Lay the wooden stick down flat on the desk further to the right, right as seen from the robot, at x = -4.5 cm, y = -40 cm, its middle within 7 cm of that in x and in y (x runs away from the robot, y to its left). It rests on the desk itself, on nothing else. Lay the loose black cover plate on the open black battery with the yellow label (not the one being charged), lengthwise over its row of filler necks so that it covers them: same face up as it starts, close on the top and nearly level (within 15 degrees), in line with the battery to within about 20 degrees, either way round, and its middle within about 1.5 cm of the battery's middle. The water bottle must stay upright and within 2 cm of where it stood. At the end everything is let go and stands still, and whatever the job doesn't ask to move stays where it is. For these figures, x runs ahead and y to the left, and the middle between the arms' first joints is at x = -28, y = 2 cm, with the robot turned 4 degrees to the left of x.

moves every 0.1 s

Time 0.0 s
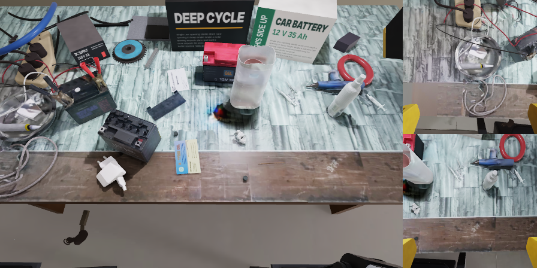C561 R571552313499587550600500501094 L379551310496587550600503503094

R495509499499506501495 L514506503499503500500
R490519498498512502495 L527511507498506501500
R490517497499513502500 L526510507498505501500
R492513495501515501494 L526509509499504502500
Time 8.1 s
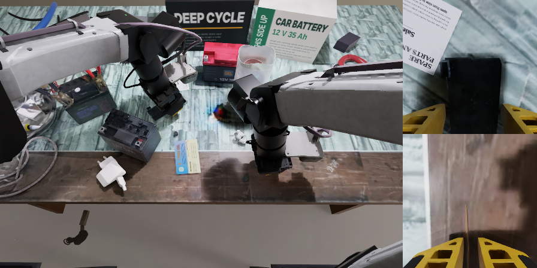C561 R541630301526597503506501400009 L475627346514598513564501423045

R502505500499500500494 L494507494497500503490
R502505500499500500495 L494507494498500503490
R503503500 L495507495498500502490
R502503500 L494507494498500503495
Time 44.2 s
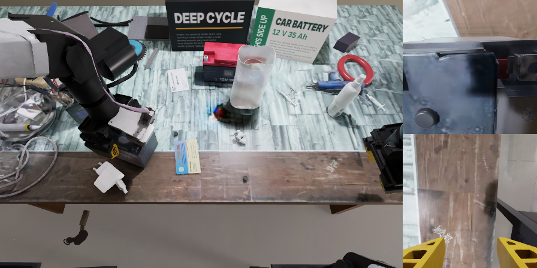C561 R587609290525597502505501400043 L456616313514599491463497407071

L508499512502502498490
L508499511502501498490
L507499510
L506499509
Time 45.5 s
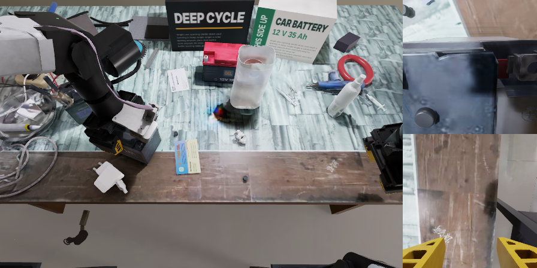C561 R587609290525597502505501400043 L458616315515599492461499408071

hold
hold
hold
hold
L500499500500500499525
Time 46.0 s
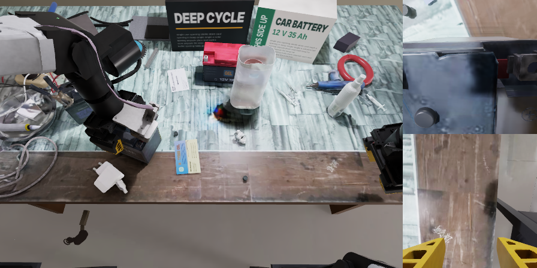C561 R587609290525597502505501400043 L458616316515599493461499408074

L500499500500500499525
L499498499499500500516
L497498497
L497498496
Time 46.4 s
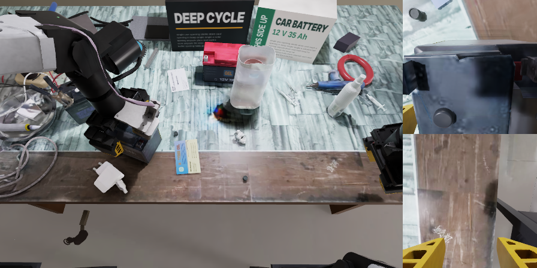C561 R587609290525597502505501400043 L459616317517598494462501408094

L497500496
L497497497
L498494498
L499490500
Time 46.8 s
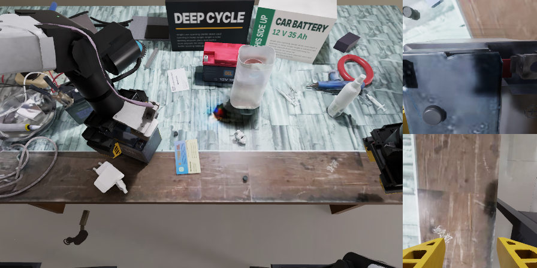C561 R587609290525597502505501400043 L458616316516598492462498408094

L500486502
L501480502
L501476503
L501470504
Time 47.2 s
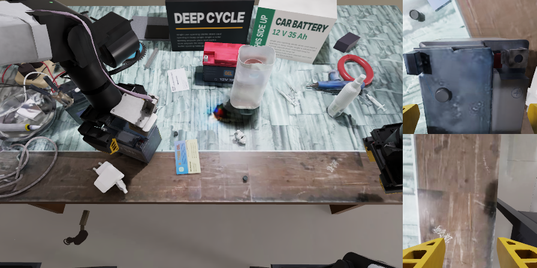C561 R587609290525597502505501400043 L458611316515598490462497408094

L501466503
L499461501503501499500
L497459499504501498500
L491451493504501498500
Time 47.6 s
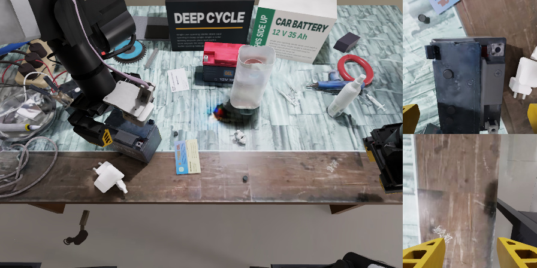C561 R587609290525597502505501400043 L457602315514598488462494408094

L485440488505500498500
L486439489506500497500
L488444492507501496500
L492465496506501497500
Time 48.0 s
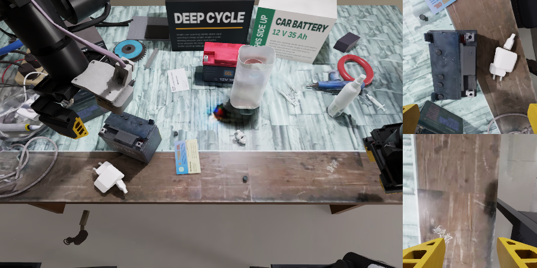C561 R587609290525597502505501400043 L454586311515598489462496408094

L495481498505501498500
L497489498503501499500
L497490498503501499500
L497489498503501499500
L497489499503501499500
L497490499503501499500
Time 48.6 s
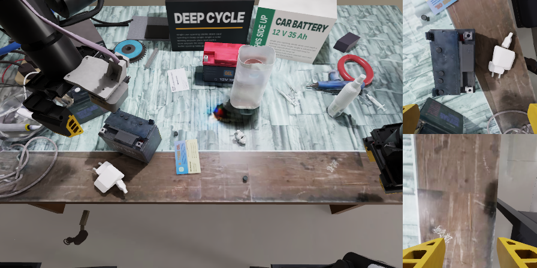C561 R587609290525597502505501400043 L453584311515598490461497408094

L498492500503500499500
L499495500
hold
hold
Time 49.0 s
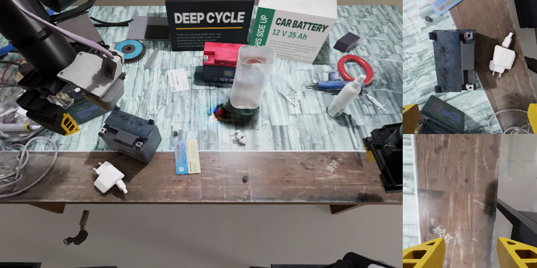C561 R587609290525597502505501400043 L453582310517598492461500408094

hold
hold
hold
hold
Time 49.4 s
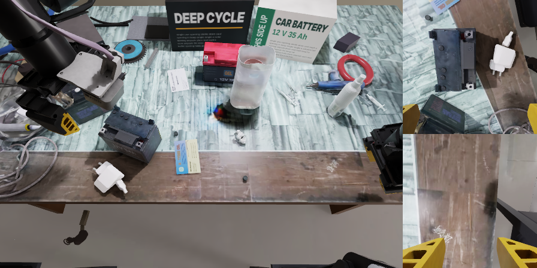C561 R587609290525597502505501400043 L452582311516598493461500408094

hold
hold
hold
hold
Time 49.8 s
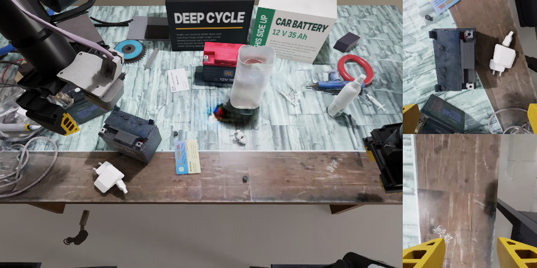C561 R587609290525597502505501400043 L452582311516598493461500408094

hold
hold
hold
hold
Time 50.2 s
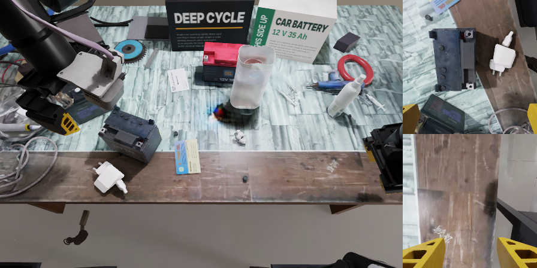C561 R587609290525597502505501400043 L452582311516598493461500408094

hold
hold
hold
hold
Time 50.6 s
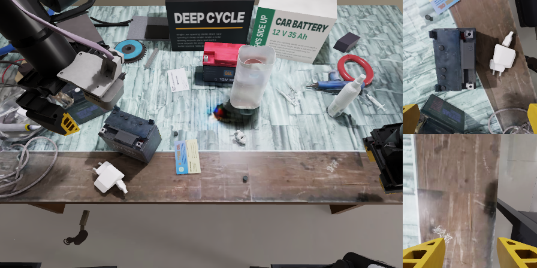C561 R587609290525597502505501400043 L452582311516598493461500408094

done
